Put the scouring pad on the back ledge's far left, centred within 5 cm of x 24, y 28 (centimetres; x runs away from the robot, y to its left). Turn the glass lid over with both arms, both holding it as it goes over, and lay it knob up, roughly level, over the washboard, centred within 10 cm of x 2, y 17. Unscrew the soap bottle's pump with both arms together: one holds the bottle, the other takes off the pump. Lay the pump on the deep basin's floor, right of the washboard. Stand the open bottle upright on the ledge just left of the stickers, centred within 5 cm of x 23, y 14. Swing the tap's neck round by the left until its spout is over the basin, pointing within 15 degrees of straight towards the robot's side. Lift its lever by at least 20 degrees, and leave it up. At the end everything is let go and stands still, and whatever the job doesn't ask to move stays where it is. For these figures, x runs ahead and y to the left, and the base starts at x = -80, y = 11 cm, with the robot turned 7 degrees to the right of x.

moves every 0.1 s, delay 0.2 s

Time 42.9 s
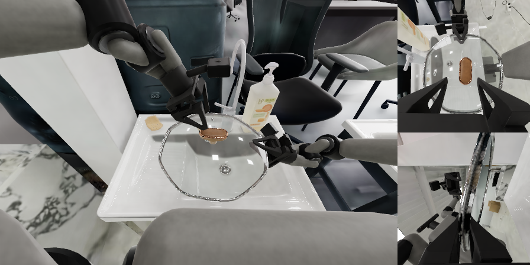C546 R538582317409458500458591503012e612536269 L506563320553585493487500401062e420503260

L501509497502503504500e506493499
L499505499501502502500
L497502501
L496504499
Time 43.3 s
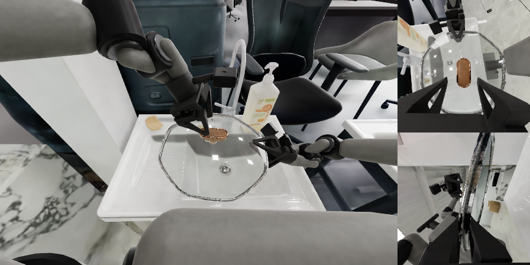C546 R538582317409458500458591503012e612536269 L507565319550587493481503402062e421502261

L496504499
L496504499
L497504499
L497504499
L498503499
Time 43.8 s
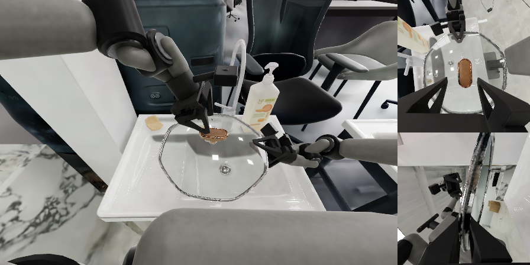C546 R538582317409458500458591503012e612536269 L507565319550587493481503402062e421502261

hold
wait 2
L501506499500499500500
L502511498
L504519496501497500500
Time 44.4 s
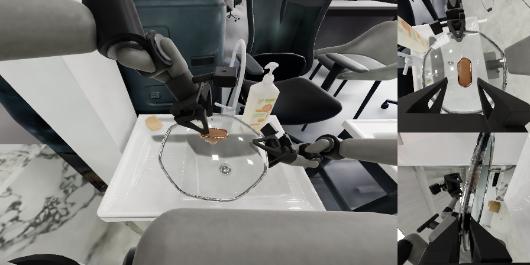C546 R538582317409458500458591503012e612536269 L507566319549587493482503402063e421503261

L507523495
L511523494
Re504506496 L512520497e507502514
Re505507495 L511514497500500500496e507499510
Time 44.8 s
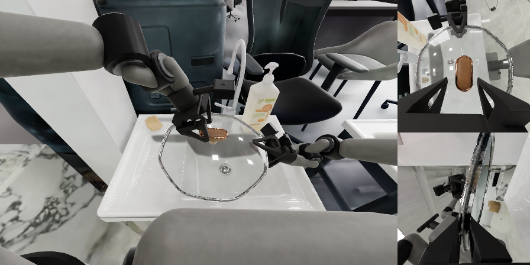C546 R538582317409458500458591503012e612536269 L508574319549587496486503401063e421504263

R499504498 L508507501
R498503497 L507501500500500499460
R499502499 L504501499500500499460
L502500500500500500460
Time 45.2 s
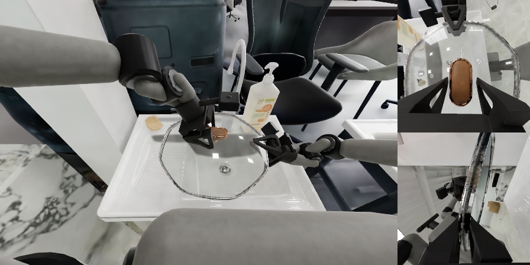C546 R538582318409458500458590504012e613537268 L510579318549587496485503401045e423505266

L502499500500500500466
L503499500500500500466
L503499500500500500466
R500500500500500499531 L503499499
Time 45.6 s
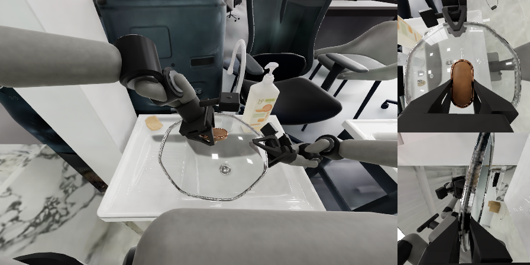C546 R538582318410457500457590503012e613538268 L510579318549587495485503401035e423505266

R499500500500500500531 L502499499
R500502500500500499525 L502499500
R502507499499500497507 L502497502
R502507498 L502496502
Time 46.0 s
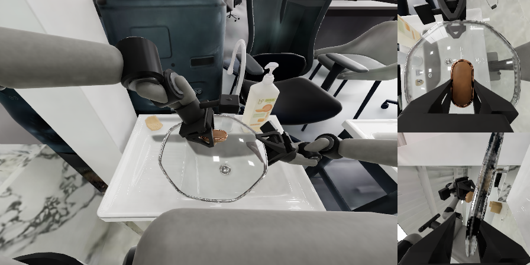C546 R537580318411455500455589504040e613538268 L510580317548587495486501401035e423505267

R501506498 L501496502
R501506498 L501496503
R504506499 L493498503
R508507500 L485500502
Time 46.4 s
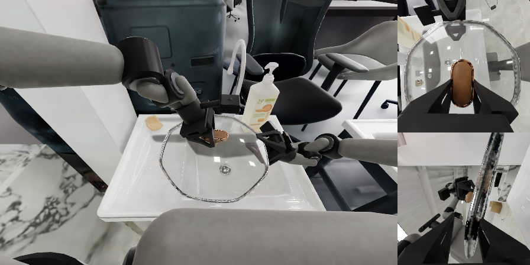C546 R537580318410456499456590503042e613538268 L510580317548587495486502401035e423505266

R513507501501500499500 L473505503
R517506501502500499500 L464511505
R515504502e505506494 L468512504498499501490
R514503502503500497505e506504493 L473519506497499501490
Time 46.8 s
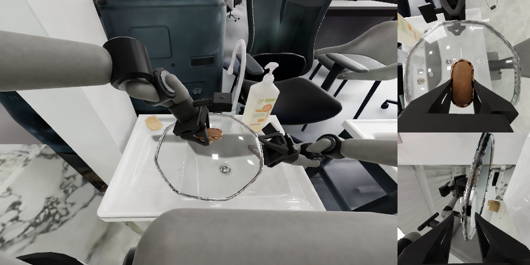C546 R541583318409459498459591504042e614538268 L503580318549587495485503401035e421505263

R514504500505499495505 L477526507495500501490
R513504499505499494500 L478530507494500501490
R511499503507499493506 L479532508494500501490
R510498503508499492506 L485532507495502501490
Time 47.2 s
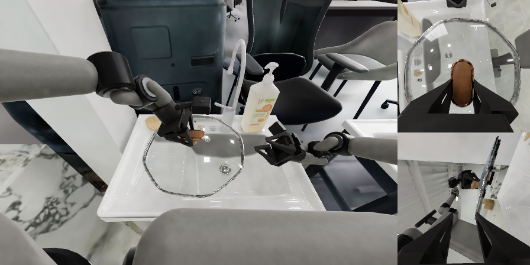C546 R546585318407465495465593508046e615538266 L493588323548587493488498401035e420508262

R510496506510499491500 L486534507494502501490
R507497504507499494500 L493521503496502500490
R506498504507499494506e504498494 L493522504496501500490
R507498503508499492506e505496493 L492525507496502501490
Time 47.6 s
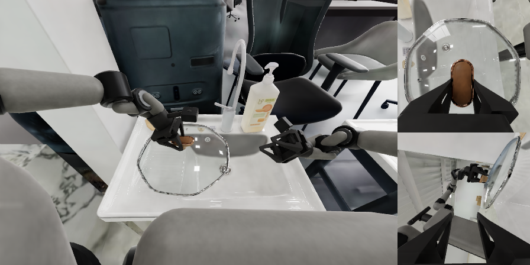C546 R550585319404475491474595516051e615534265 L486600327547588487487492401035e420513268

R509499503509499490500 L486534508495501502490
R509503500508498489506 L487537503495501501490
R508499503509498490506 L492536501495501500490
R508495505510498491500 L496533499496502500490
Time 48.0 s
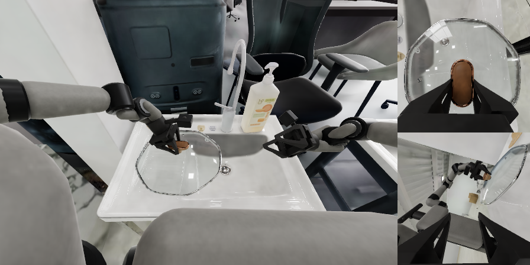C546 R553585319402489486486596526058e616532263 L481611331545588483488487402035e420519273

R510496505512498488506 L498531498497502500490
R511496506514497486505 L498530498
R512493510515496486507 L499522498
R512492512515495487505 L501515498
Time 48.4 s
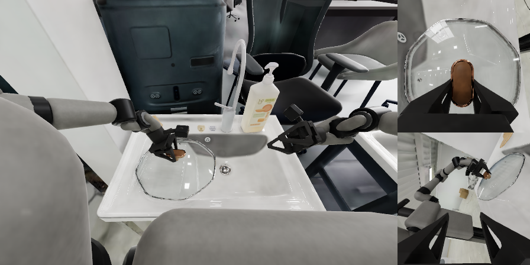C546 R556584321402508482500592539065e616527261 L478624331544587479487483402035e421526277

R511491515515493487500 L503507499
R511490517515492488500 L503506499
R509488520514491489500 L501504499
R508488519513491489500 L500502499
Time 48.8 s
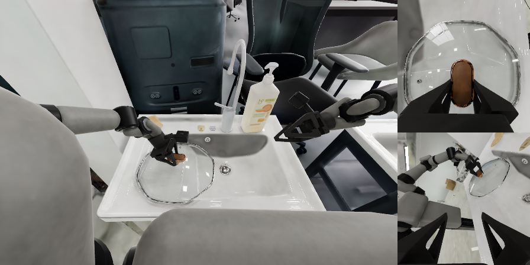C546 R562582326408531478514581557070e616522261 L479627331545587479487483402035e421529279

R508488519513491489500 L500501500499501501536
R509487520514491489500 L500501500499501501536
R509488520514490489505 L499502500500500501532
R508488519513490489505 L497506494498500501512
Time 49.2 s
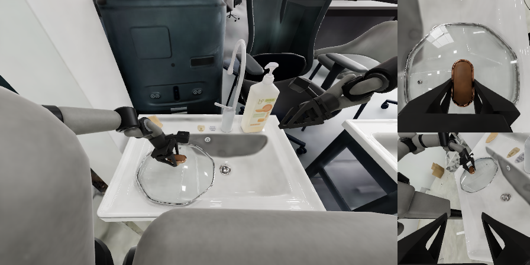C546 R566579333418551474519567572070e614520264 L480626332545587480486484402058e422529279

R507487520513490489500 L495500494498500501507
R508487520513490489500 L492494497498500501506
R508487520514490489500 L490482501499500499513
R508488519514491489500 L489472506500499497510
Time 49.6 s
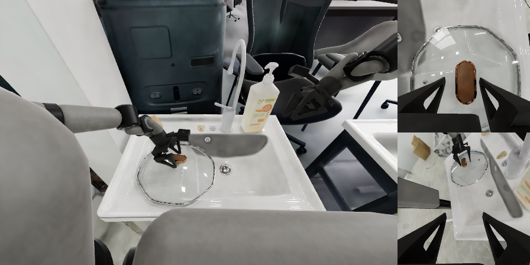C546 R571575341432569475519549585074e613518266 L479626332545587478486483402074e421528278

R509488519513491489500 L495467507501499491512
R509488520513491489500 L502465508502499487507
R509487520513490489500 L509470504501498484500
R508488519513490488500 L514475502501497482500
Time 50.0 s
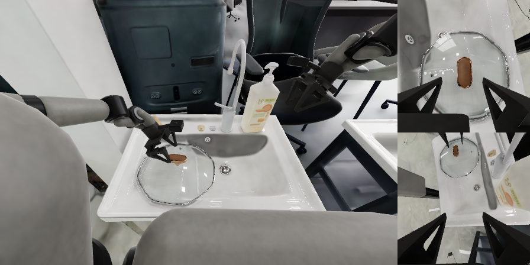C546 R575572348448583482515530594074e611517268 L477614335554582480485485402089e420524275

R508488519513491488505 L517478501501498481500
R508488520513490489505 L517480499500498481500
R507488525513490488500 L517478500500498481500
R506488529513492487500e489491509 L517478501500497481500
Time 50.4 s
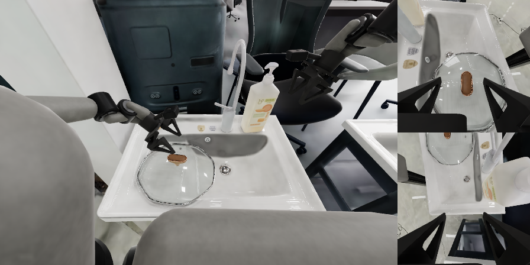C546 R580568355466593491505512599078e609515270 L484603336574565483485491402089e418525272

R500489533512493488500e484492516 L515480501500498482500
R497490536510494488500 L514482500500498483500
R494492532507495491500 L511487500500499487500
R492495528505495493500 L510488500500499489500
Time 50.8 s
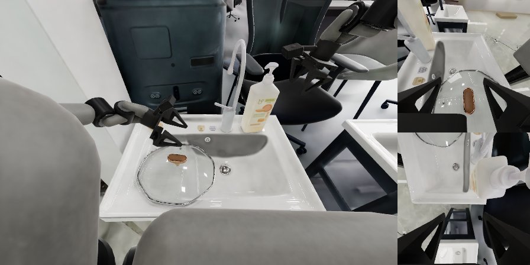C546 R583565368484599503497497600078e605513275 L490594338588545486487495401089e417527272

R494495525505497493500 L510487500501499489500
R494496522504497494500e482496515 L510487500501499489500
R493496518503497495500e482494513 L508491499500499491500
R495496511502498497500 L505495499499500495500
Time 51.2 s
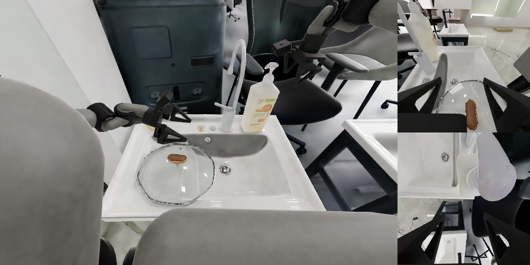C546 R582564378494599509492491599078e600514282 L493589338594532488488498401089e416529272

R495496508 L506494500500500494500
R499498507501499498500 L507492500500500493500
R499499507 L507493499500500493500
R496498506501499499500 L507494499500500494500
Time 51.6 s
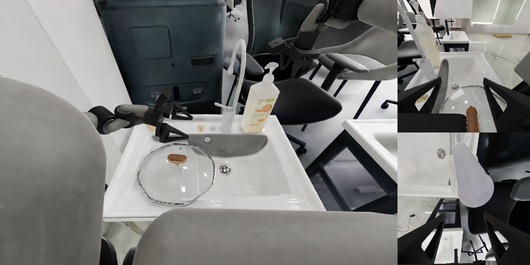C546 R582563382498599510491489599078e596513285 L494586339596525489489499401089e416531272

R497498506501499499500e491493503 L507494499500500495500
R498498504e491492501 L506496499500500496500
R497497502 L505496499500500496500
R496497502 L506495500500500495500
